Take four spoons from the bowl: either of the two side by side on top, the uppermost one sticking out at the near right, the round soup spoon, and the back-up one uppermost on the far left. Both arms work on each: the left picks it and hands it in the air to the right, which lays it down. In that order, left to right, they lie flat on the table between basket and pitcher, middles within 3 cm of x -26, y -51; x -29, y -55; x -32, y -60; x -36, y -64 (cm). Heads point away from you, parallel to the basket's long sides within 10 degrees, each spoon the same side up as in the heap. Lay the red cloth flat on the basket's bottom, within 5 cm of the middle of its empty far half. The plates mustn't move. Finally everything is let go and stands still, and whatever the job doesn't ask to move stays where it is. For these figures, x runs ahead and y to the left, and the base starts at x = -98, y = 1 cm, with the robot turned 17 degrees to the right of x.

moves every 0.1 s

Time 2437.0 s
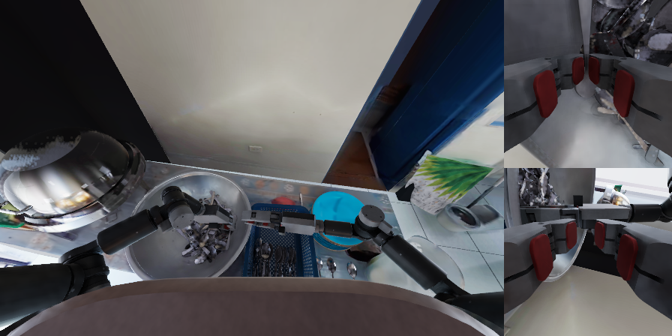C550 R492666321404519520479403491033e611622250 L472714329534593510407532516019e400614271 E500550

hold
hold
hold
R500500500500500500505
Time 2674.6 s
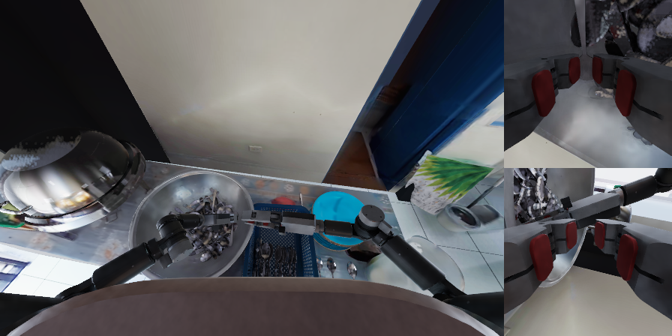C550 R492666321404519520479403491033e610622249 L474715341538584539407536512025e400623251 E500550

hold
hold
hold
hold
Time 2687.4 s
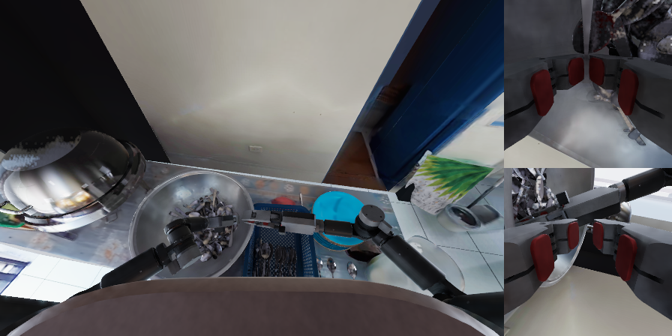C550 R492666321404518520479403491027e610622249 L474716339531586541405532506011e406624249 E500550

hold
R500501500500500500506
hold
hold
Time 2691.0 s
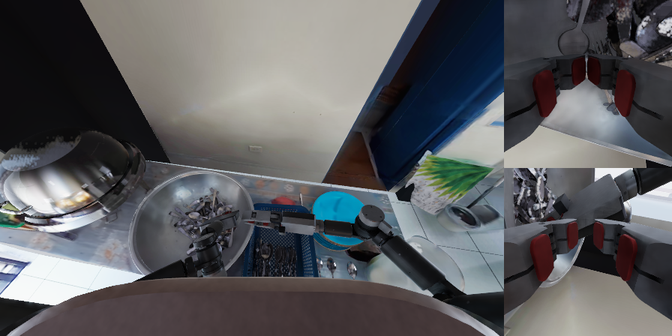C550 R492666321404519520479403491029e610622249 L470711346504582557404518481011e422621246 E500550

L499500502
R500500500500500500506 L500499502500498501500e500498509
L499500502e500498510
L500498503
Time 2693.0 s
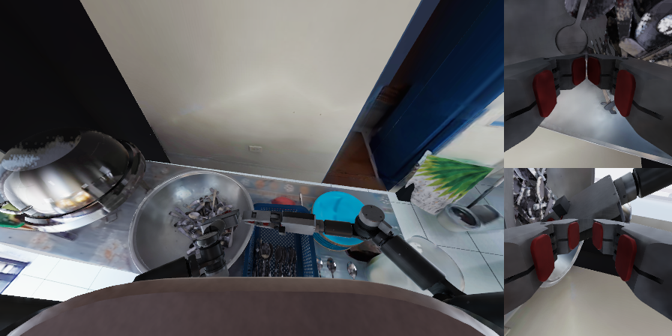C550 R492666321404519520479403491025e610622249 L469711347501582557404517478011e423620249 E500550

hold
hold
hold
hold
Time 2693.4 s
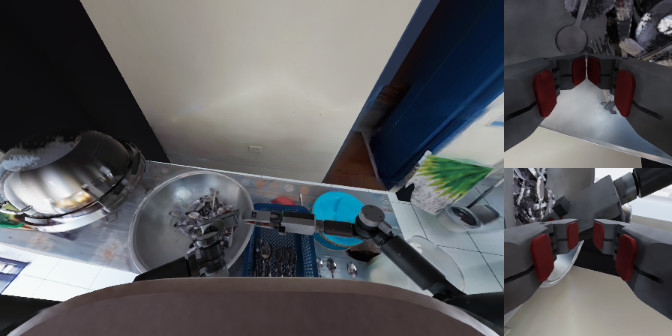C550 R492666321404519520479403491028e610622249 L469711347501582557404517478011e423620249 E500550

R501500500500500500505
hold
hold
R500500500500500500506
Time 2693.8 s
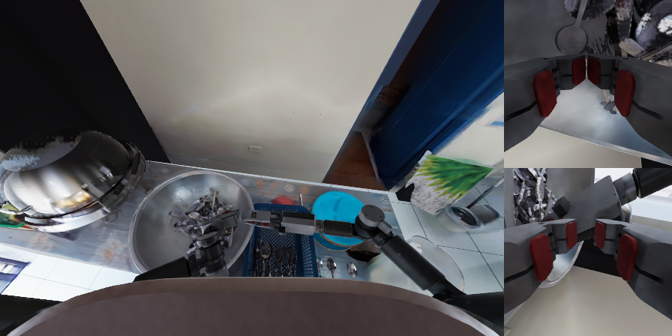C550 R492666321404519520479403491031e610622249 L469711347501582557404517478011e423620249 E500550

hold
hold
R500500500500500500507
hold
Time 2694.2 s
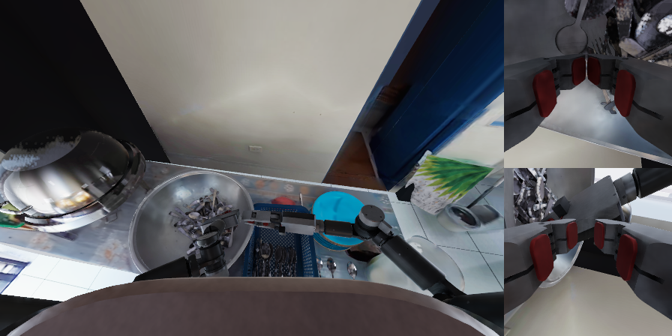C550 R492666321404519520479403491028e610622249 L469711347501582557404517478011e423620249 E500550

hold
R500500500500500500506
hold
hold
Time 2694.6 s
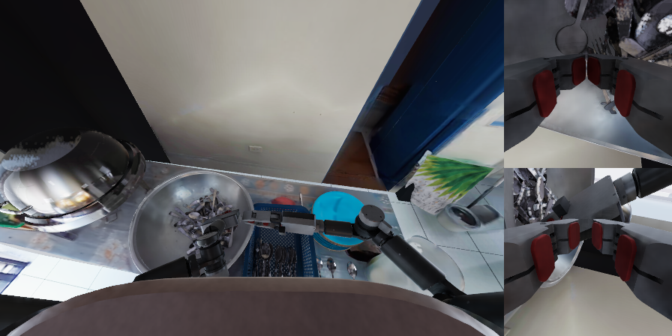C550 R492666321404519520479403491028e610622249 L469711347501582557404517478011e423620249 E500550

R500501500500500500505
hold
hold
hold
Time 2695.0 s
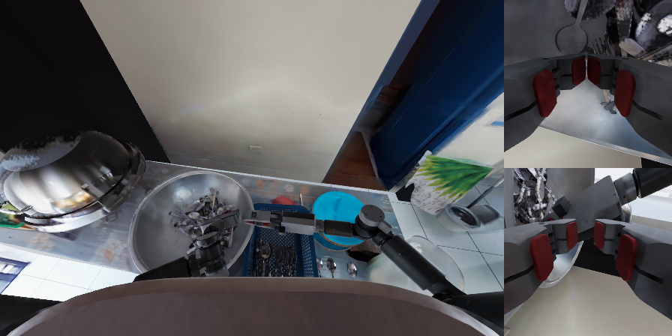C550 R492666321404519520479403491032e610622249 L469711347501582557404517478011e423620249 E500550

hold
hold
hold
R500500500500500500505
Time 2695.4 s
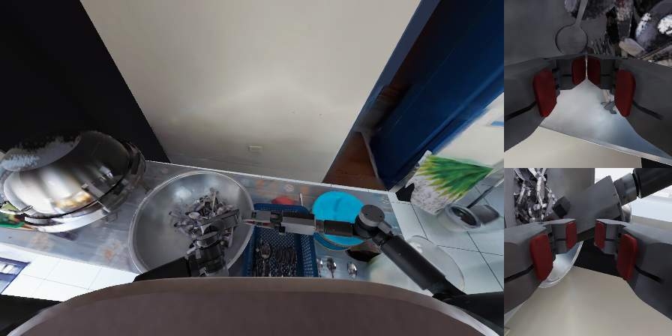C550 R492666321404519520479403491031e610622249 L469711347501582557404517478011e423620249 E500550

hold
hold
R500500500500501500505
hold
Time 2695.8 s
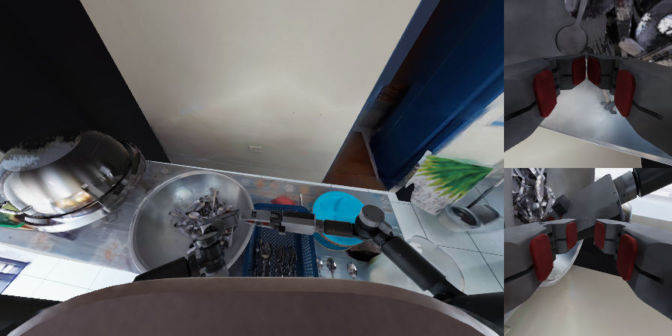C550 R492666322404519520479403491032e610622249 L469711347501582557404517478011e423620249 E500550

hold
hold
hold
hold
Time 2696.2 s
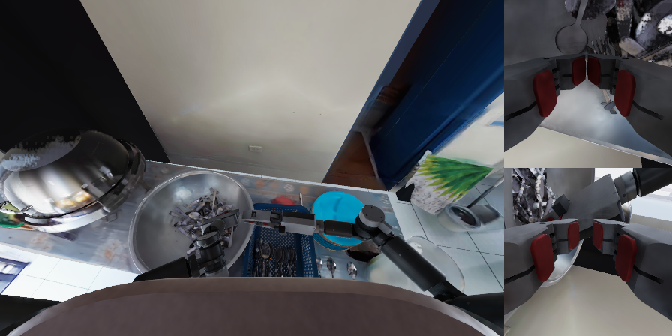C550 R492666322404519520479403491029e610622249 L469711347501582557404517478011e423620249 E500550

hold
hold
hold
hold
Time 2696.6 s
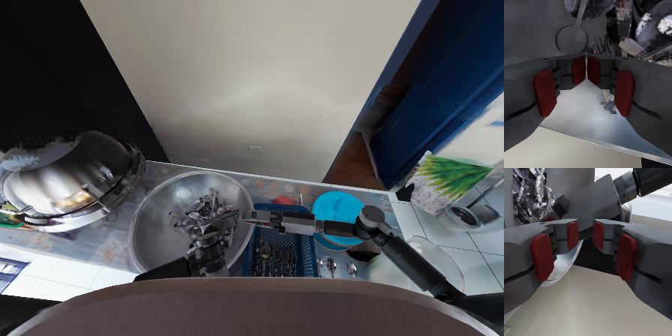C550 R492666322404519521479403491030e610622249 L469711347501582557404517478011e423620249 E500550

R500500500500500500505
hold
hold
R500500501500500500506
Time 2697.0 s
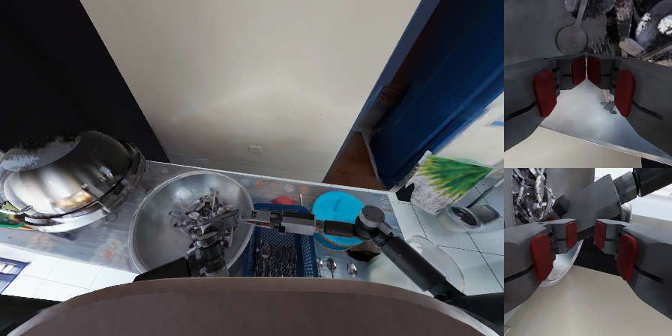C550 R492666322404519521479403491033e610622249 L469711347501582557404517478011e423620249 E500550

hold
hold
hold
hold
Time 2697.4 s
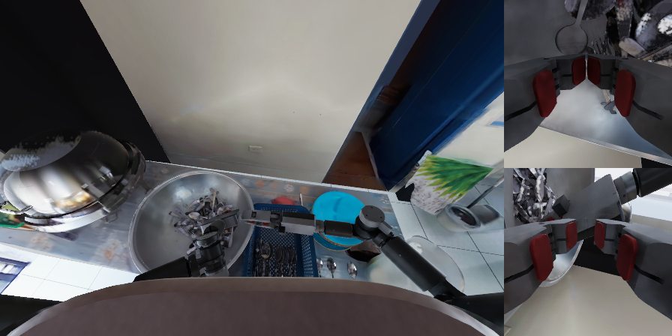C550 R492666321404519521479403491029e610622249 L469711347501582557404517478011e423620249 E500550

hold
hold
R500500500500500500505
hold
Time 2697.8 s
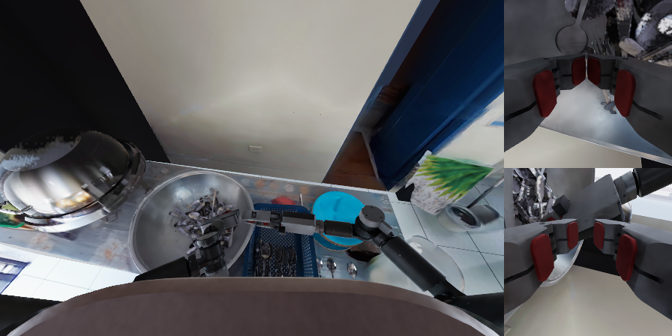C550 R492666322404519521479403491027e610622249 L469711347501582557404517478011e423620249 E500550

hold
R500500500500500500507
hold
hold
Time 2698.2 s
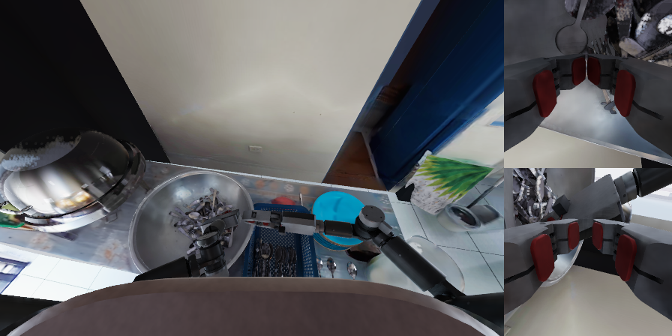C550 R492666322404519521479403491025e610622249 L469711347501582557404517478011e423620249 E500550

R500500500500500500505
hold
hold
R500500500500500500505
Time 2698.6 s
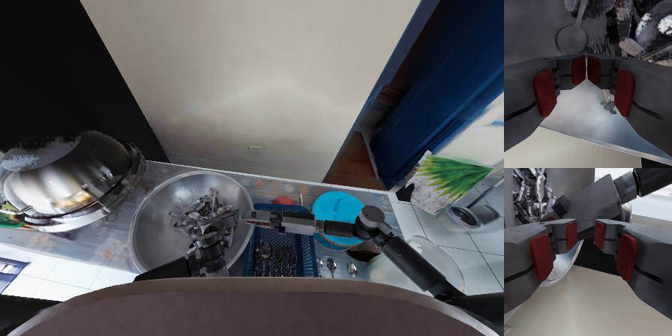C550 R492666322404519521479403491032e610622249 L469711347501582557404517478011e423620249 E500550

hold
hold
hold
R500500500500500500505
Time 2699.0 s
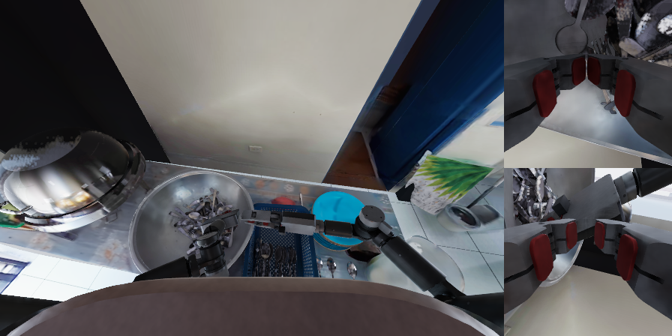C550 R492666322404519521479403491031e610622249 L469711347501582557404517478011e423620249 E500550

hold
hold
R500500500500500500506
hold
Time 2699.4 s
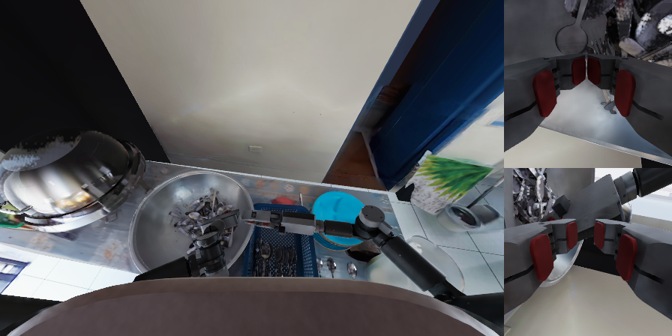C550 R492666321404519520479403491031e610622249 L469711347501582557404517478011e423620249 E500550

hold
R501500500500500500506
hold
hold
